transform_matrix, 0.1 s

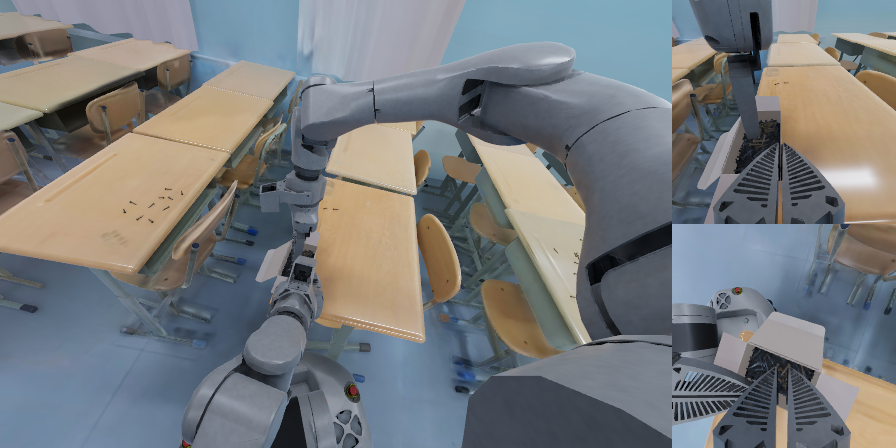R 439 -78 62, -15 7 -99, 98 -10 -16, 13. L 379 -104 55, 73 -34 -60, -43 -90 0, 2. Base. Head -18 48. Camera 53 8 613, 63 -29 -72, -26 -95 17
right matrix: 0.106 0.982 -0.154 0.439 0.993 -0.096 0.071 -0.078 0.055 -0.160 -0.986 0.062; gripper: 0.013
left matrix: 0.540 -0.427 0.725 0.379 -0.255 -0.904 -0.342 -0.104 0.802 -0.001 -0.597 0.055; gripper: 0.002
base: 0.000 0.000 0.000
head: -0.311 0.835

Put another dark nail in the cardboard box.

right matrix: 0.105 0.983 -0.153 0.438 0.993 -0.095 0.073 -0.076 0.057 -0.160 -0.986 0.063; gripper: 0.014
left matrix: 0.540 -0.427 0.726 0.380 -0.255 -0.904 -0.342 -0.103 0.802 -0.001 -0.597 0.055; gripper: 0.024
head: -0.311 0.834
